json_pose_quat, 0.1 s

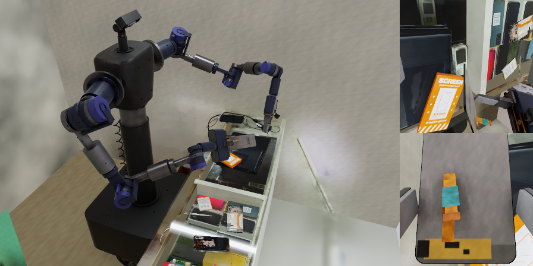R 488 66 168, 40 84 -38, 35 -52 -78, 70. L 632 151 231, -1 -58 -81, -1 -81 58, 89. Camera 775 -1243 1141, -28 78 -56, 94 34 0
{"right": {"position": [0.488, 0.066, 0.168], "rotation": [0.487, -0.829, -0.052, -0.270], "gripper": 0.070}, "left": {"position": [0.632, 0.151, 0.231], "rotation": [0.307, 0.952, -0.004, -0.003], "gripper": 0.089}}

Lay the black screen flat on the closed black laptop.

{"right": {"position": [0.479, 0.110, 0.152], "rotation": [0.375, -0.866, -0.173, -0.282], "gripper": 0.058}, "left": {"position": [0.644, 0.204, 0.238], "rotation": [0.188, 0.982, -0.005, 0.000], "gripper": 0.088}}
